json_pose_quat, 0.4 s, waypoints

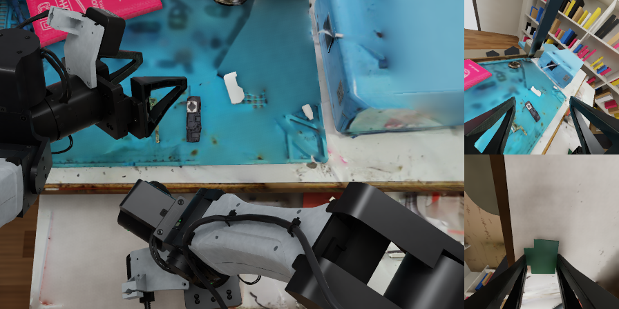R 156 7 -38, -2 -3 -100, 99 12 -2, 45. L 368 73 139, 54 -76 -35, -62 -65 45, 83. Camera -3 13 858, 35 -4 -94, -2 -100 3
{"right": {"position": [0.156, 0.007, -0.038], "rotation": [0.002, 0.664, 0.748, -0.016], "gripper": 0.045}, "left": {"position": [0.368, 0.073, 0.139], "rotation": [0.378, 0.800, -0.186, 0.428], "gripper": 0.083}}

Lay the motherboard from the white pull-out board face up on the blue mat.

{"right": {"position": [0.162, 0.017, -0.023], "rotation": [-0.003, 0.667, 0.745, 0.007], "gripper": 0.038}, "left": {"rotation": [0.378, 0.800, -0.186, 0.429]}}
